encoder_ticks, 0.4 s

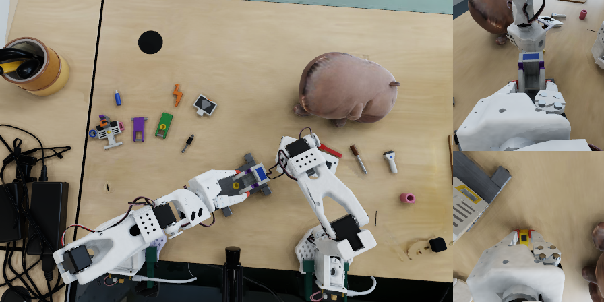R joints -34 4 16 70 -42, 177 -105 13, -1 -7 -100, 97 -26 1, 13. L joints 56 -46 60 18 -90, 114 -4 86, 43 -71 -56, -87 -49 -5, 35. Camera 101 17 669, 12 1 -99, 7 -100 0
1664,2088,2226,2842,1571,13,2687,1529,2732,2255,1022,35

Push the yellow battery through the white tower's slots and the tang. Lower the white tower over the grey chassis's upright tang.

1664,2088,2226,2842,1572,6,2682,1538,2731,2253,1023,24
